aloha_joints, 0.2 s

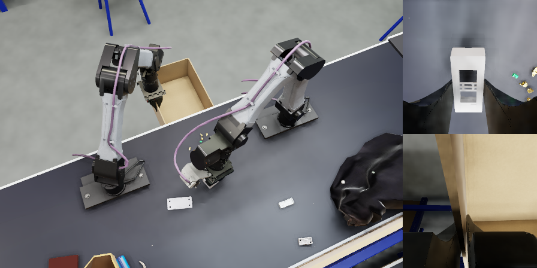R joints 145 134 83 -41 0 -36, -286 -79 -80, 3 -3 -100, 0 100 -3, 4. L joints -74 97 57 -30 -2 0, 97 -3 37, 14 -32 -94, -96 -28 -4, 35. Camera 452 -204 1118, -42 18 -89, 39 92 0
[-1.293, 1.688, 0.988, -0.519, -0.041, 0.008, 0.41, 2.523, 2.345, 1.451, -0.712, -0.008, -0.623, 0.05]

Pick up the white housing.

[-1.344, 1.746, 0.991, -0.454, -0.039, 0.030, 0.00, 2.523, 2.345, 1.451, -0.712, -0.008, -0.623, 0.00]
